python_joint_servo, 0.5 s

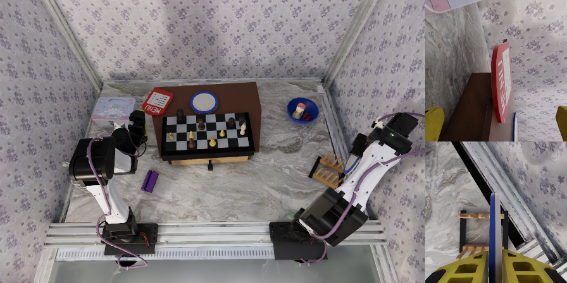R joints -46 72 72 -64 -7 -11, 217 -499 227, 39 -25 -89, -55 -84 -1, 8. L joints 2 107 29 69 14 -81, 441 291 109, 97 -18 -17, 15 -14 98, 87. Camera -171 -6 974, 50 1 -86, -1 -100 -1
right.servo_j([-0.796, 1.252, 1.263, -1.109, -0.116, -0.191])
right.gripper.move(0.008)
left.servo_j([0.032, 1.869, 0.500, 1.199, 0.244, -1.422])
left.gripper.move(0.087)

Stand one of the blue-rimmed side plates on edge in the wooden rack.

right.servo_j([-0.796, 1.252, 1.261, -1.109, -0.116, -0.191])
right.gripper.move(0.000)
left.servo_j([0.035, 1.874, 0.506, 1.250, 0.251, -1.426])
